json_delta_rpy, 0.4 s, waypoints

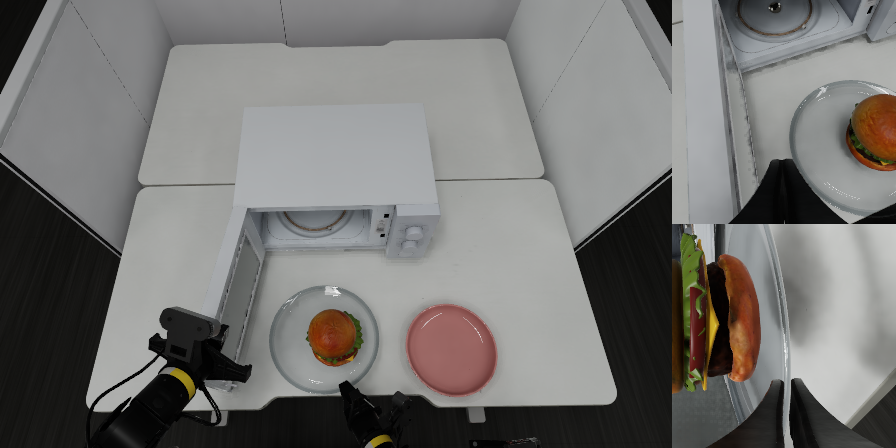R 151 10 65, 79 41 -45, -43 -14 -89, 4. L 220 218 301, 67 -23 -71, -33 -95 0, 0. Camera 58 17 995, 46 1 -89, -2 -100 -2

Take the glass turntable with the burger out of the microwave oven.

{"right": {"position": {"x": 0.5, "y": -29.3, "z": -32.5}, "rotation": {"roll": -3.5, "pitch": -1.4, "yaw": -2.7}, "grip": 0.00}, "left": {"position": {"x": 0.0, "y": 0.1, "z": 0.2}}}
